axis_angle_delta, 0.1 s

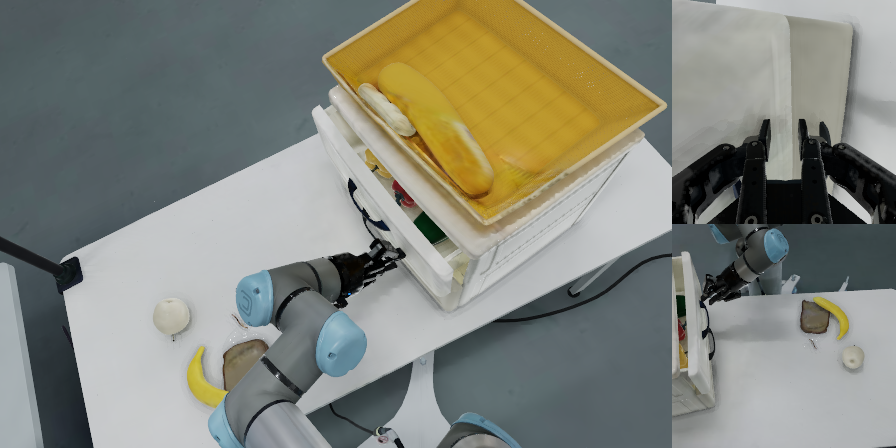R 446 40 198, 45 -62 -65, -38 52 -76, 28. Camera 149 0 1053, 39 16 -91, 6 -99 -15

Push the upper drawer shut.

position: 0.4 -0.6 0.0; rotation: -0.78 -0.25 0.57 0.3; gripper: 2.8
